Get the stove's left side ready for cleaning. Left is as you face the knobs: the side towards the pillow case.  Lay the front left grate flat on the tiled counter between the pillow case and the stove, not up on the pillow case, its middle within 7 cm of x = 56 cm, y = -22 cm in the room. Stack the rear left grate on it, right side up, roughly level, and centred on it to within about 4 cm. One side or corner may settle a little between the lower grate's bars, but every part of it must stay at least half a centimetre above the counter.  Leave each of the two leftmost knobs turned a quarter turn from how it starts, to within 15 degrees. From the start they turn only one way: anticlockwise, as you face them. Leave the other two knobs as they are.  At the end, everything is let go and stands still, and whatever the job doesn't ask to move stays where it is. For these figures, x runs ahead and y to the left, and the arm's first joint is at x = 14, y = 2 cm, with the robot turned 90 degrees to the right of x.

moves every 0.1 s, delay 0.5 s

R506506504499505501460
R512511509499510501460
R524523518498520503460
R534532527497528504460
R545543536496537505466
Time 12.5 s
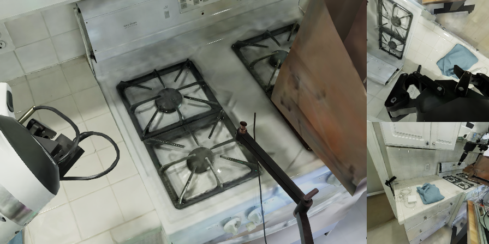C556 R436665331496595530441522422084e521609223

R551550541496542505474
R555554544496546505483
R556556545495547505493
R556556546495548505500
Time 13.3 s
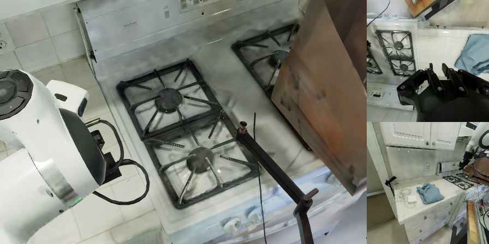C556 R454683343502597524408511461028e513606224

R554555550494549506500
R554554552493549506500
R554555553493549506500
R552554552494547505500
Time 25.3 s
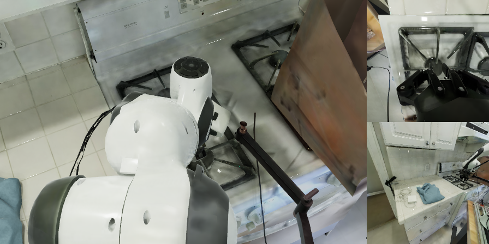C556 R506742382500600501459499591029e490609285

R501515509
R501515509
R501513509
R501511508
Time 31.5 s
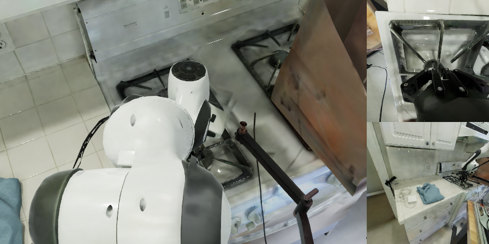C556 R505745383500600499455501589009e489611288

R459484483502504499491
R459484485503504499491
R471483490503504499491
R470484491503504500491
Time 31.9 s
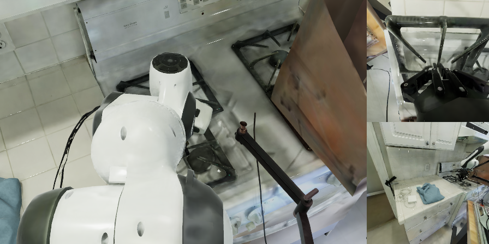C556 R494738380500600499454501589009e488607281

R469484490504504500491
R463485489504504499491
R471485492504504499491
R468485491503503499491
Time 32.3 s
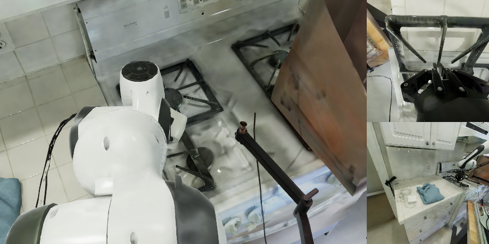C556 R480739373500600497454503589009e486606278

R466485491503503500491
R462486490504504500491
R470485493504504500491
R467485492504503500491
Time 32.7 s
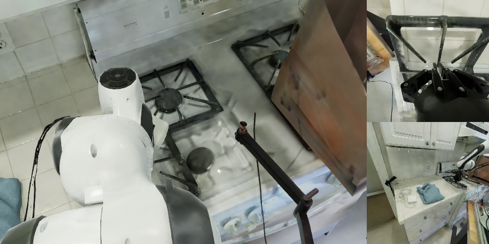C556 R470739369500600497454503589009e485605276

R465485492504503499491
R463486491504503499491
R469485494504504500491
R473485495504504500491
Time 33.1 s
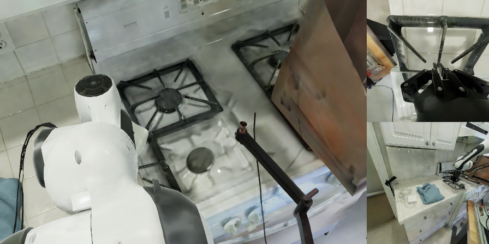C556 R460740365500600497454503589009e484605274

R478485498504504500491
R481485500504504500491
R482486500504504500491
R483486500503504500491
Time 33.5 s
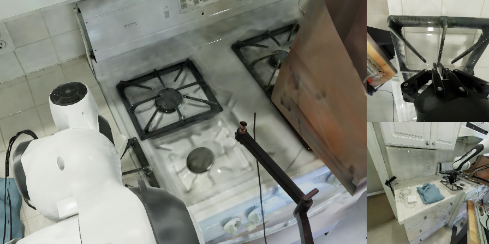C556 R449740361500600497454503589009e482605273

R485486501503504500491
R487486502503504500491
R489486504503504500491
R489487504503504500491
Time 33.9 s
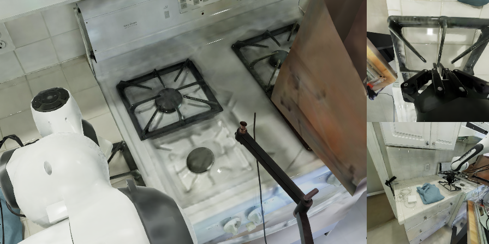C556 R442741358501600497454503589009e480605272

R489487504503504500491
R491487505503504500491
R493487506503503500491
R496487508503503500491
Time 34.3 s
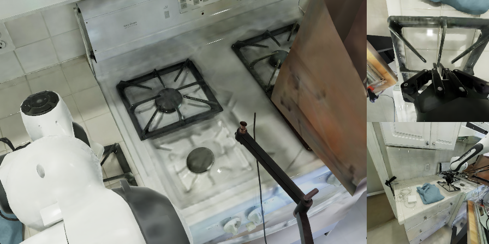C556 R438741356501600497454503589009e479605272

R497487508503504500491
R497487509503504500491
R497487508503504500491
R497487508503503500491
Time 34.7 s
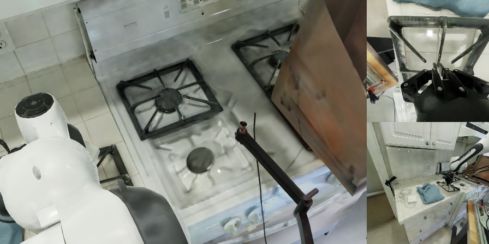C556 R436741355500600497454503589009e479605272

R498488507503502500491
R498491504
R500495501
hold
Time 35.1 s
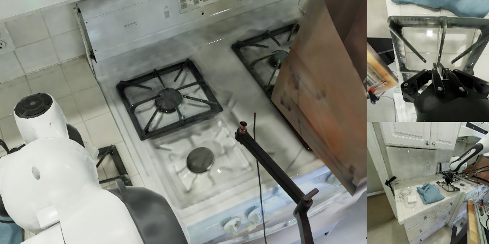C556 R436740355500600497455503589009e479605272

R501501498
R501502498
R501502498
R501505498
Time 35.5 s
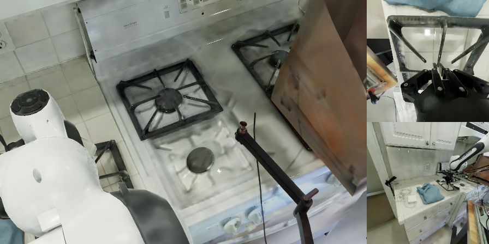C556 R435737357500600500457500590009e480604271

R501508498
R501509498
R501511499
R500513501
R499513502
R499514503
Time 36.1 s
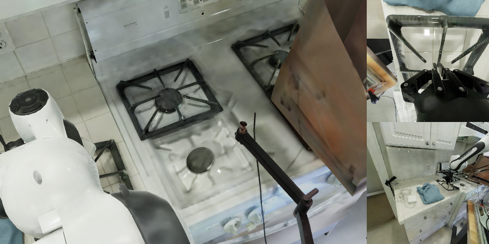C556 R435737357500600501457499590009e480604270

R499515503
R499516503
R499517503
R499519503
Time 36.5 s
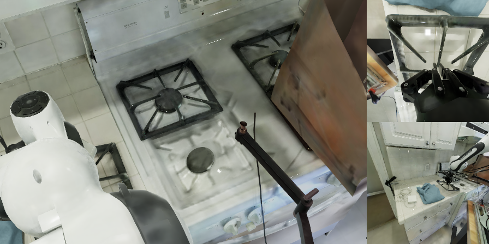C556 R435738356501600500457501590009e480604271

R499518502
R499519502
R499519501
R500518501
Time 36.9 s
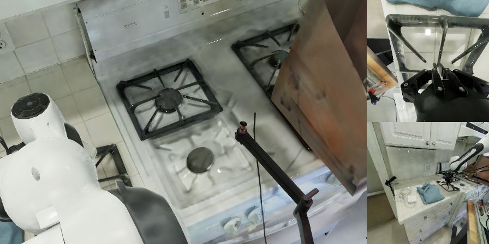C556 R435740356501600500457501590009e479605272

R500519501
R500520501
R500519501
R500520500
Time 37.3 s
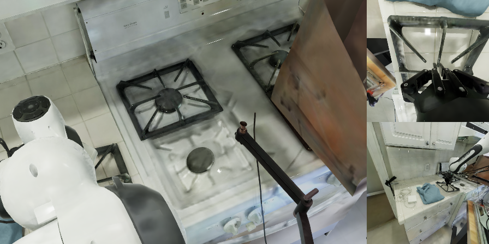C556 R435742357501600500457500590009e478605273

R500520500
R500519500
R500519500
R500519500
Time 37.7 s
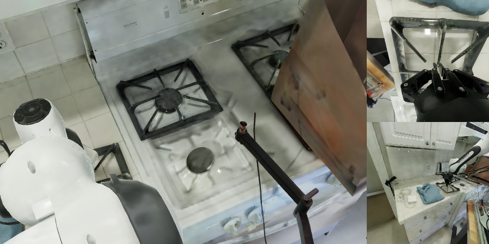C556 R435744357501600500457500590009e477606274

R499518500
R499519500
R499520500
R499521499
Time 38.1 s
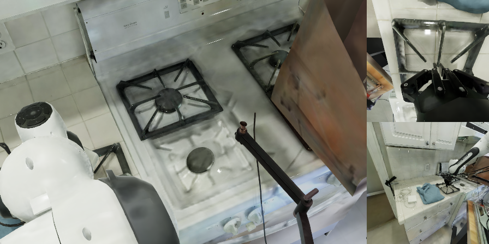C556 R435747357502600500456500590009e476607276

R500524499
R500527499
R500500500500500500491
hold
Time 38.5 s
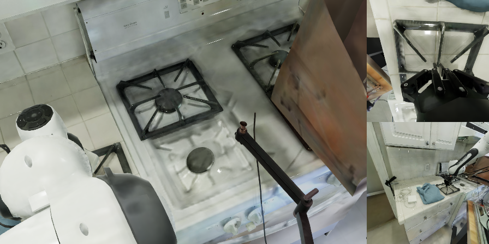C556 R435749357502600501456500590009e475607277

hold
hold
hold
hold
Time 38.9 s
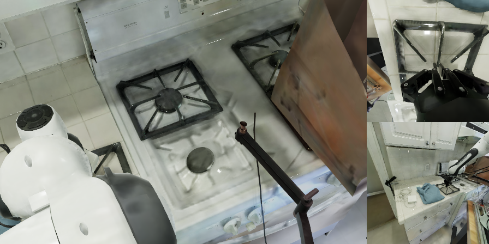C556 R435749357501600501457500590009e475607277

hold
R501500500500500500520
R501500500500500500520
R500500500500500500520
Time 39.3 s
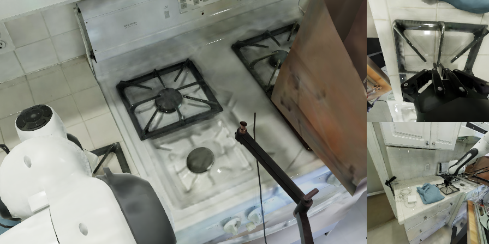C556 R434749357501600501456499590009e475607277

R502505497499500499511
R503511495
R503513495
R502512497
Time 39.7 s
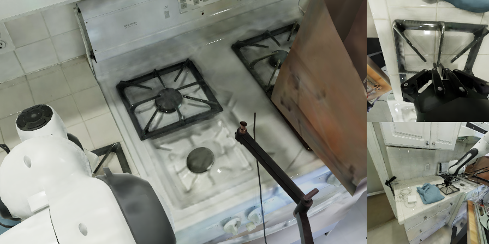C556 R435748358501600502456499590013e475607277

R502510498
R500507500
R499503502
R498500503
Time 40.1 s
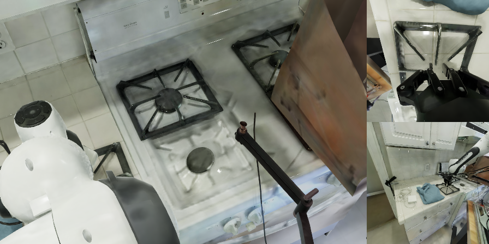C556 R434746358501600502457498590029e476607276

R498499504
R498487503
R499475502
R504467507
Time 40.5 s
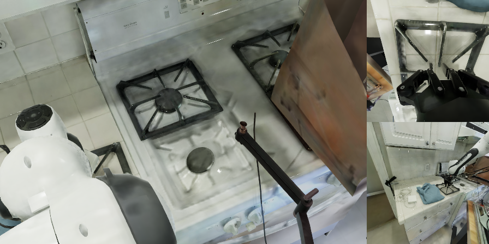C556 R435749357502600500456501590029e475607277

R510461509
R521467517
R529475524
R531483525
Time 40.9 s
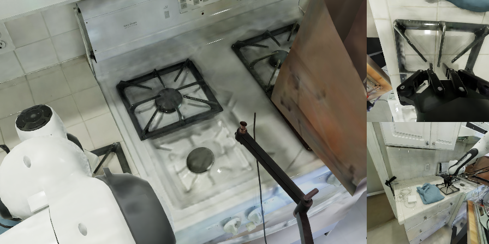C556 R435748357502600501456500590029e475607276

R534490528498498500500
R533493530497497500500
R533496533497497501500
R523499526497497501500
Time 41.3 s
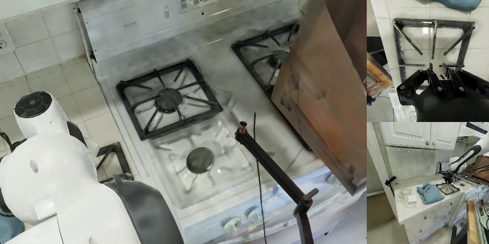C556 R437740362502600503458498591029e478606274

R522500528497498501500
R522501530497498501500
R525500534496498502500
R520500528496498502500
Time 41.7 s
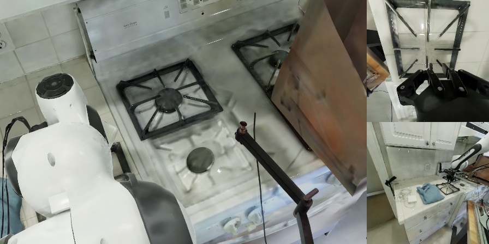C556 R447737371502600504458497591029e480606275

R520501530497498502500
R519501533497497502500
R521502537497497502500
R517501530497497502500
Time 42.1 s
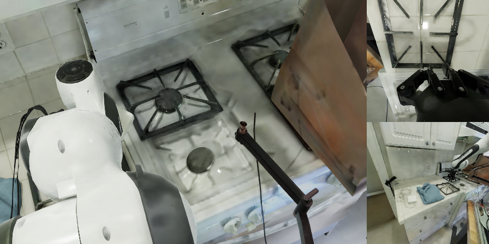C556 R455737379503600504458497591029e480608280

R517502533497498502500
R517503535496498502500
R519503541496498503500
R514503533497498503500
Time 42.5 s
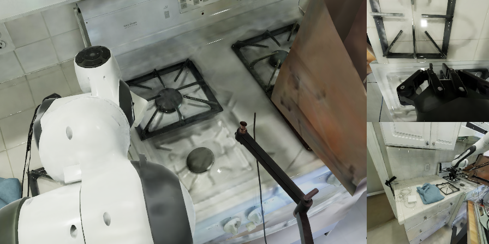C556 R463737388503600504458498591029e479610285

R514504536497498503500
R513505538497498503500
R515504544497497503500
R511503536497497503500
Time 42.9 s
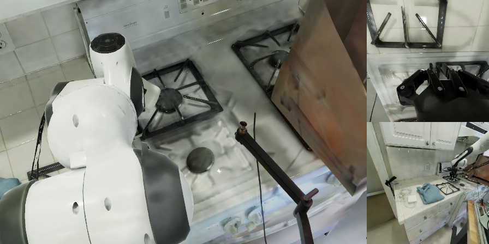C556 R469737397503600503459498591029e479614291

R512504538497498503500
R511505541497498504500
R512505544497498504500
R510505538497497504500
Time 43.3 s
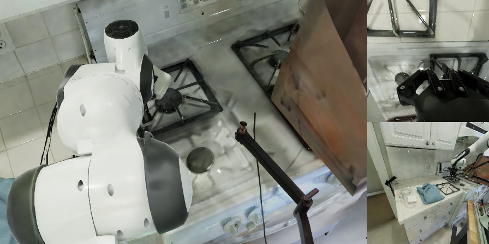C556 R475738407504600503459499591029e478619298

R508505535498497504500
R505504532498497504500
R503503529498497505500
R502501525498497505500
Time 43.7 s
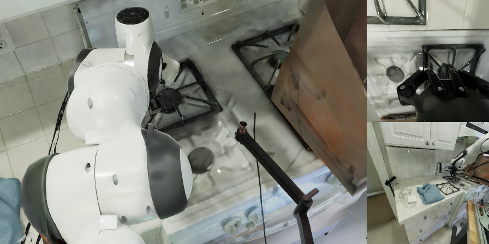C556 R480739418504600502459500591029e479626306

R501501522498498505500
R500500518498498505500
R499500516498497505500
R498500515498497505500
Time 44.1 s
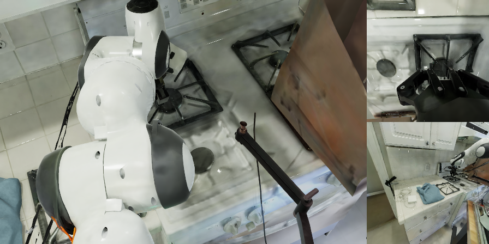C556 R484740427505600501459501591029e480633312

R498500514498497505500
R499499513499498505500
R498499511499498506500
R497499507499497506500
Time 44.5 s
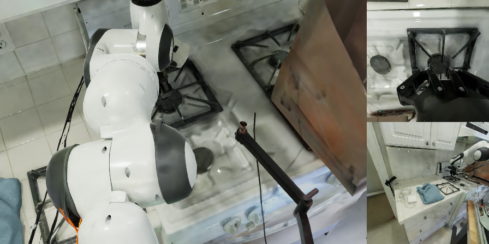C556 R486741432505600501460501591029e480639316

R496498505498497506500
R495498503498497505500
R495497503498497505500
R495497502499497505500
